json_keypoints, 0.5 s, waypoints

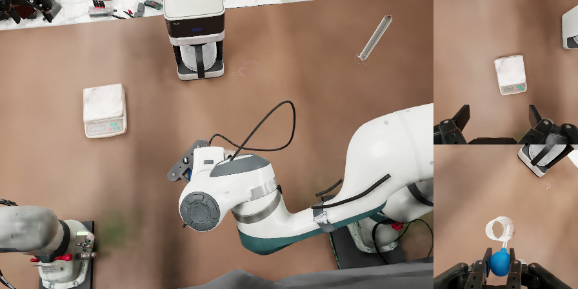R 102 -18 312, 46 -14 -88, 54 -74 40, 29. L 550 450 466, -4 -2 -100, -10 -99 2, 88. Camera -152 1 1131, 38 -2 -93, -11 -99 -2
{"right": {"points": [46.9, -1.3, 417.5, 89.5, 0.5, 302.7, 115.5, -35.7, 322.1]}, "left": {"points": [554.0, 452.8, 585.5, 544.2, 396.9, 466.8, 555.4, 504.0, 464.3]}}

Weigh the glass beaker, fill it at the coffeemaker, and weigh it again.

{"right": {"points": [104.7, -8.6, 509.8, 154.1, -18.4, 400.5, 164.8, -33.3, 408.4]}, "left": {"points": [468.2, 371.1, 531.0, 469.6, 354.0, 401.9, 466.7, 451.5, 428.6]}}
